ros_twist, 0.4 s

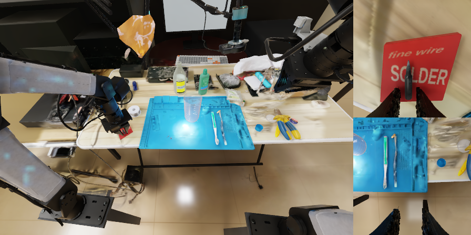R 277 -253 277, 36 11 -93, 6 -99 -9, 23. L 278 250 19, -2 0 -100, 67 -74 -2, 18. Camera -23 -31 511, 62 10 -78, 10 -99 -5

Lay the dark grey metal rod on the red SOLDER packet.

right_twist: {linear: {x: -0.009, y: 0.113, z: -0.028}, angular: {x: 0.02, y: 0.18, z: 0.09}}
right_gripper: {position: 0.024}
left_twist: {linear: {x: -0.011, y: 0.004, z: 0.051}, angular: {x: 0.00, y: 0.03, z: 0.00}}
left_gripper: {position: 0.018}
